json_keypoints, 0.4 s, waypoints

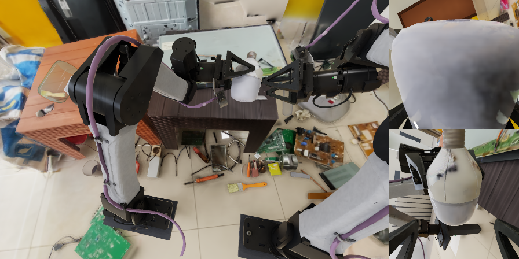R 358 -121 145, 6 94 -35, 35 -35 -87, 90. L 401 -60 141, 1 -100 3, 39 -2 -92, 78. Camera 48 -6 512, 40 15 -91, 18 -98 -9
{"right": {"points": [350.8, -233.6, 186.8, 338.8, -102.4, 192.8, 376.9, -140.3, 97.3]}, "left": {"points": [400.3, 59.8, 137.7, 420.7, -61.2, 95.6, 382.2, -59.2, 186.2]}}

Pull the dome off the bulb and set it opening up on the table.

{"right": {"points": [352.2, -218.6, 182.5, 340.1, -87.4, 188.3, 378.7, -125.4, 93.0]}, "left": {"points": [400.1, 59.8, 138.4, 417.7, -60.8, 105.5, 386.9, -59.6, 177.0]}}
